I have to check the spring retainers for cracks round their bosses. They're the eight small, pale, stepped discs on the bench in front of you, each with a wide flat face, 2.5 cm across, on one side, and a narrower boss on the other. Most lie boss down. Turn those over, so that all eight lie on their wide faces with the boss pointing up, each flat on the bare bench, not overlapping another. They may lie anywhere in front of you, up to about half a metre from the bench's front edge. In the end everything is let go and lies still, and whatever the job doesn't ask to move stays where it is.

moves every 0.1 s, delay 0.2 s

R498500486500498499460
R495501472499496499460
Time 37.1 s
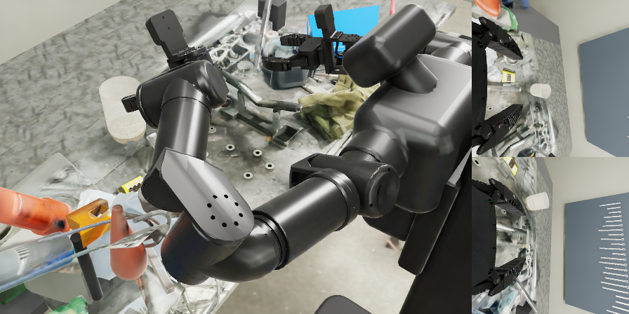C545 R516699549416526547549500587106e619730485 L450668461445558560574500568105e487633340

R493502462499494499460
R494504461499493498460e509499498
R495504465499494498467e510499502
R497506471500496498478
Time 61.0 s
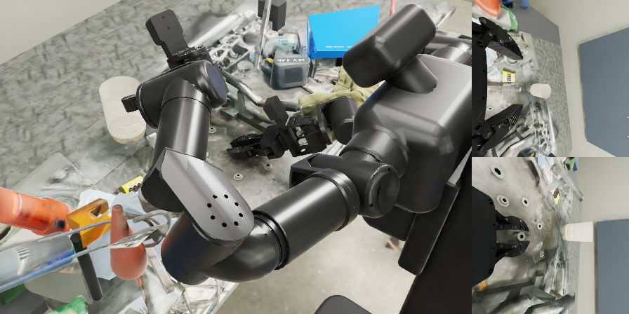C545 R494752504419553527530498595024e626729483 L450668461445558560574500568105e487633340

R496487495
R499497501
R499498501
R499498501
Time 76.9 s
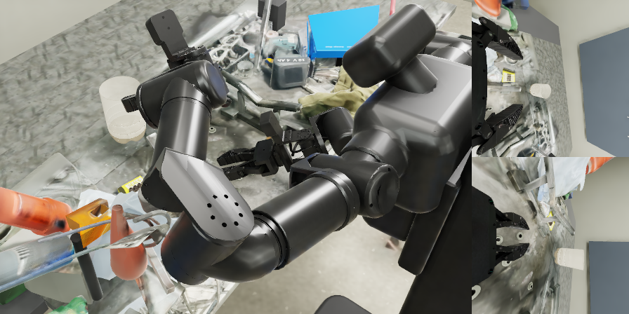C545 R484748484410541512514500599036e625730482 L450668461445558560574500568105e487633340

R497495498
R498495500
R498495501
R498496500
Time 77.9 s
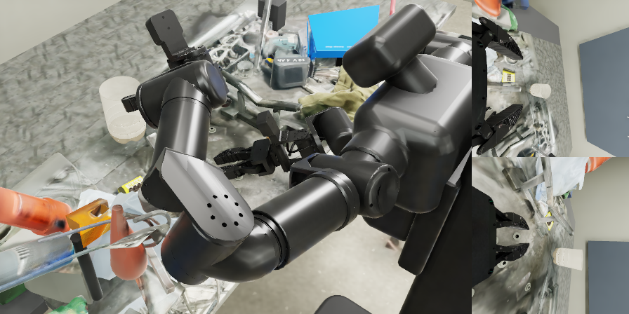C545 R483747483410541513515500599036e623730483 L450668461445558560574500568105e487633340

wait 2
R499507500
R498515500
R500521500
R501520499e503498510
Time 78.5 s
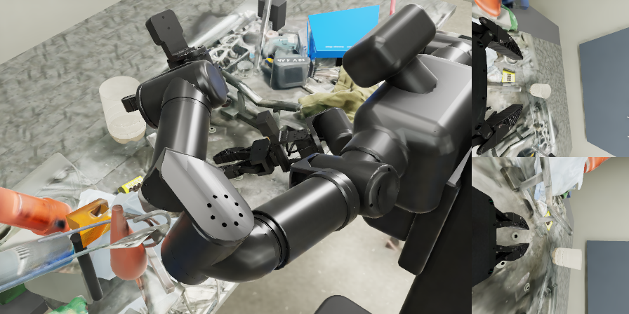C545 R481748484409539514515500599036e623730484 L450668461445558560574500568105e487633340

R502515499e502498512
R501509501
R501505501500500500475
R501504500500500500475
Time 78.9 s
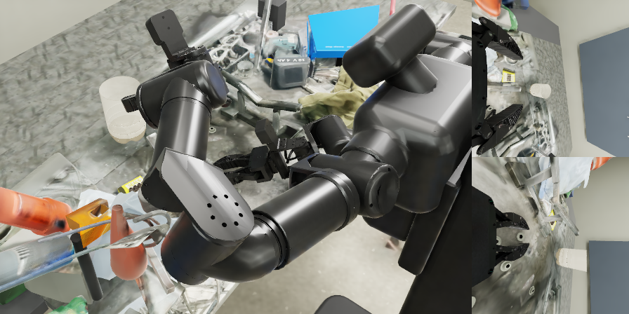C545 R482753483409540514515500599036e623729486 L450668461445558560574500568105e487633340

R501504500500499499481
R502504500500499499488
R502504500500500499488
R502504500500500499488
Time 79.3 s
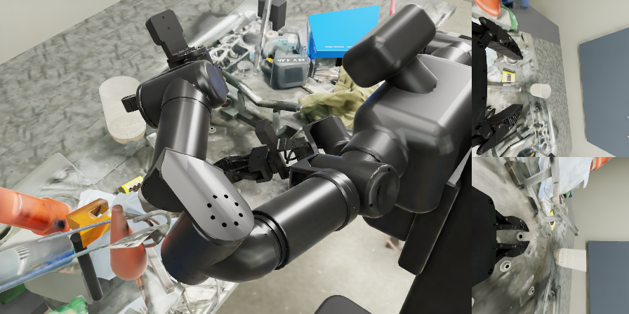C545 R481753483409539513514500599024e622730486 L450668461445558560574500568105e487633340

R501497500499500494490
R501490500498500489490
R499482501503497487490
R496476503508494489490e458497520
R493477504506496496490e472496518
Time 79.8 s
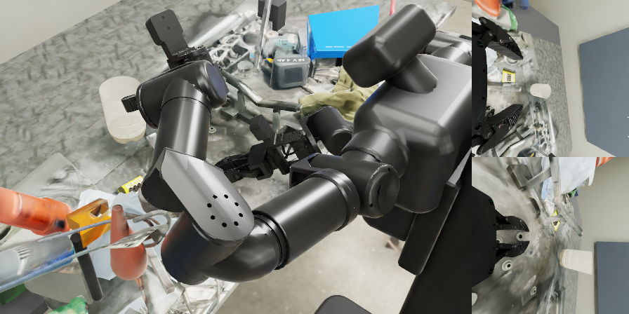C545 R483753482416553511512498599024e617730487 L450668461445558560574500568105e487633340

R494486504503499501490
R498496499
R498497499
R498497499
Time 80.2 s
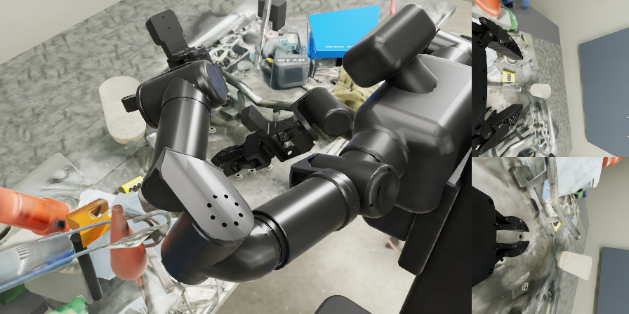C545 R482748484418556512509492599024e609729490 L450668461445558560574500568105e487633340

R499497500
R499497500
R499498500
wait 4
R500500500519487497490
R500500500538474494490
R500498501547468493490
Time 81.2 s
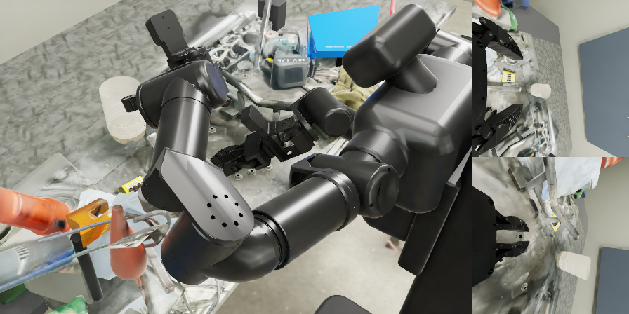C545 R482747483418556512502483598024e606725497 L450668461445558560574500568105e487633340

R499498500547468493490
R500499501547468493490
R500499502547468494490
R500499504548468494490
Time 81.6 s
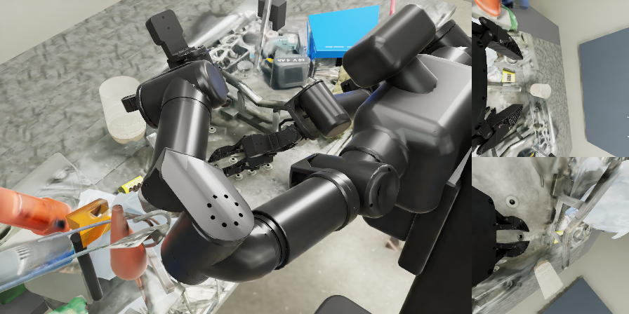C545 R481747483418556511460430559024e591706522 L450668461445558560574500568105e487633340

R501500505548468493490
R499498505548468493490
R499498507549469494490
R499498508549469494490
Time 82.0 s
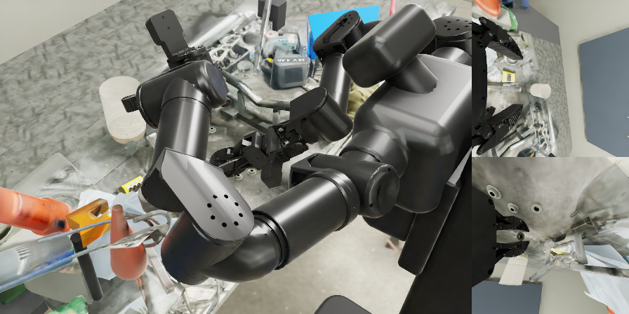C545 R482747482418557509443420482024e569674529 L450668461445558560574500568105e487633340

R500498508548469494490
R499497507548468494490
R503503510550469493490
R502508512543474494490
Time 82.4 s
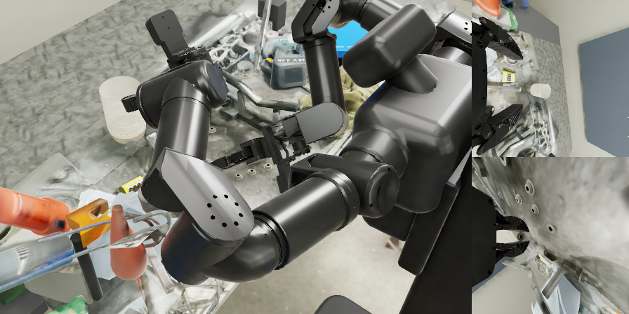C545 R481746480418556509460453421024e552650518 L450668461445558560574500568105e487633340

R501511514535480497490e504499505
R500511515522489499490e503505505
R500510509509497499490
R500508502504498499490
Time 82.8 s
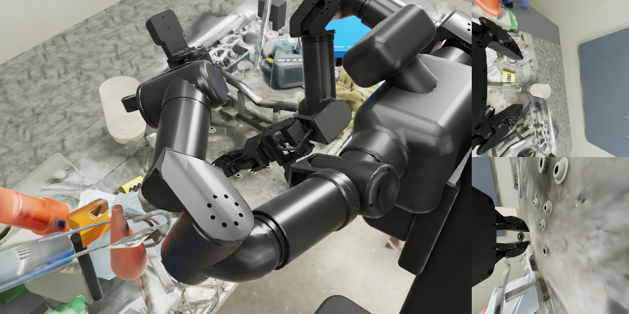C545 R481750483418556510483493402024e553648518 L450668461445558560574500568105e487633340

R500508501504497499490e505511508
R500507502503498500490e509513513
R498505503
R499505500
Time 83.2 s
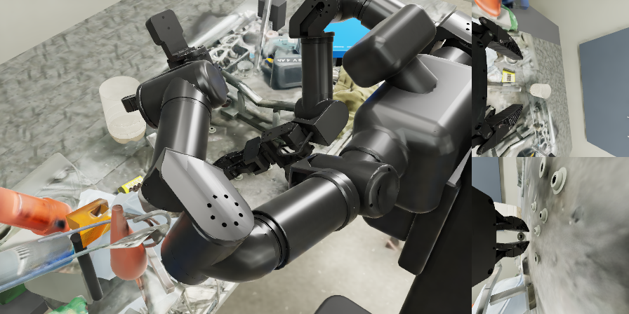C545 R482753483418556510487500401024e554650519 L450668461445558560574500568105e487633340

R499504500500501500514e509512512
R499503500500501500514e513514516
R499501502499502500511
hold
